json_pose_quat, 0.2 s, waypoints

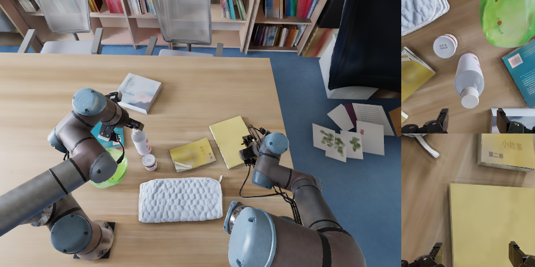R 369 -291 71, 32 12 -94, 88 33 34, 88. L 402 209 255, 35 -13 -93, 35 94 0, 66. Camera -88 -49 1037, 50 -2 -86, 0 -100 2
{"right": {"position": [0.369, -0.291, 0.071], "rotation": [0.097, 0.561, 0.809, 0.143], "gripper": 0.088}, "left": {"position": [0.402, 0.209, 0.255], "rotation": [0.185, 0.176, 0.966, -0.033], "gripper": 0.066}}

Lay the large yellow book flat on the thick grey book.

{"right": {"position": [0.367, -0.290, 0.071], "rotation": [0.096, 0.562, 0.809, 0.144]}, "left": {"position": [0.412, 0.190, 0.261], "rotation": [0.171, 0.197, 0.965, -0.037], "gripper": 0.065}}
